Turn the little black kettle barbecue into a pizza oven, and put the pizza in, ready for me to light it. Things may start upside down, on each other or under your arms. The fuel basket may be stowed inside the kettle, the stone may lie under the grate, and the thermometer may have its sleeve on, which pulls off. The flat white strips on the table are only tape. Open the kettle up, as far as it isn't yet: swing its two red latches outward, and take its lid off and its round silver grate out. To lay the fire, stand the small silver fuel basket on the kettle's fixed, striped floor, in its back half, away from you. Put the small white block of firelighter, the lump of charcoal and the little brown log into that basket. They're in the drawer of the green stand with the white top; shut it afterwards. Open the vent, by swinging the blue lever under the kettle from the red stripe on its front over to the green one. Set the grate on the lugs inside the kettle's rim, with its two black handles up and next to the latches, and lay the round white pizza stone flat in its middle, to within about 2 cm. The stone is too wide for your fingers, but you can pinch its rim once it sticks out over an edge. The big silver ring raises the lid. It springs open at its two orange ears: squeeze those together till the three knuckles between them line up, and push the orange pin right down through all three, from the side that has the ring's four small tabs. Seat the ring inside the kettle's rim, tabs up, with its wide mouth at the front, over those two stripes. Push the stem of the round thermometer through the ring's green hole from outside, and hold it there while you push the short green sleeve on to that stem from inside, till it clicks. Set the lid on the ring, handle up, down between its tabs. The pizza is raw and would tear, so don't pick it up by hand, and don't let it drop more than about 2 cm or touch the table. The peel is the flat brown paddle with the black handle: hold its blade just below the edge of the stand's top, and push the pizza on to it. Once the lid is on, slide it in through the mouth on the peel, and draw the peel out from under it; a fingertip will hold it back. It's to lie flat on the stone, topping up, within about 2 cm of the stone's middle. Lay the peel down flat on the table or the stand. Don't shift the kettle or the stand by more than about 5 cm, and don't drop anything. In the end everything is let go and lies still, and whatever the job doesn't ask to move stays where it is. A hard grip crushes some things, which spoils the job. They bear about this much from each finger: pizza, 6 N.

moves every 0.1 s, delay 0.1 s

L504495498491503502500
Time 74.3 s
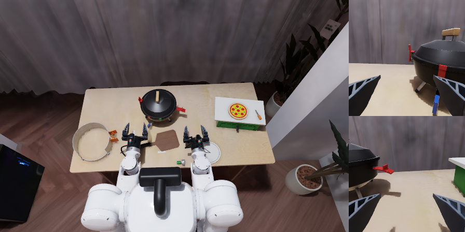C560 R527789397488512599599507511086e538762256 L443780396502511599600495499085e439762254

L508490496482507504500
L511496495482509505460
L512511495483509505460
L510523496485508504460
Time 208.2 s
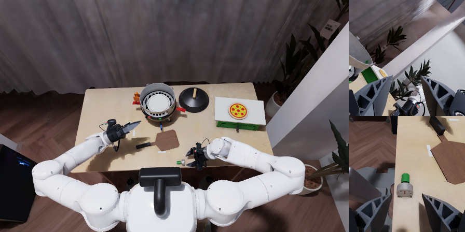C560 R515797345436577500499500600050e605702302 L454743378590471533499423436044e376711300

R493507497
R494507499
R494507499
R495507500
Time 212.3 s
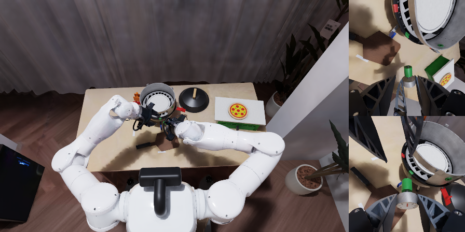C560 R491760384458574552554474580032e590699325 L478749386554582519548451572034e391718318

R499498500
R499497500
R499497500
R499498500
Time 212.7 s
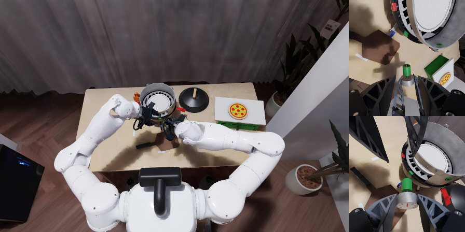C560 R490759384458574552553474580032e590699326 L478749386554582519548451573034e392720318

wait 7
L505509501497501496500
L509517502494503491500
L506515502495502493500e512522497
L506512502497500496500
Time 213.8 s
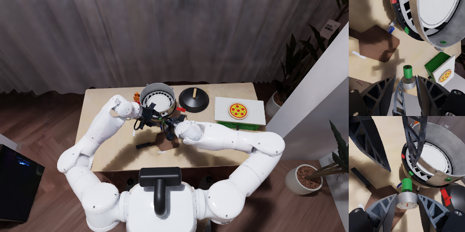C560 R490759384458574552553474580032e590698326 L480754386561578514547451574034e394724318

L509510502498500497500
L508512502
L505508501499501499500e511515499
L504506500e512516498
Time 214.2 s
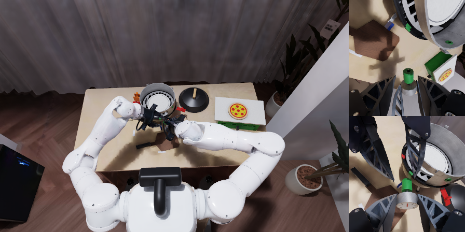C560 R490759384458574552553474580032e590698326 L483758387563577512546451574034e398729318

L506505501
L505506501
L504506501
L505507501
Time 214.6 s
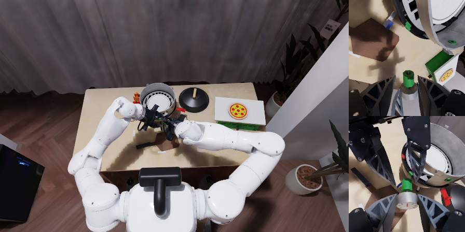C560 R490759384458574552553474580032e590698326 L485759387563577512546451574034e401733318

L505506501e508509499
L503504500500500500466e506508498
L501501500500500499466
L499500501500500500480
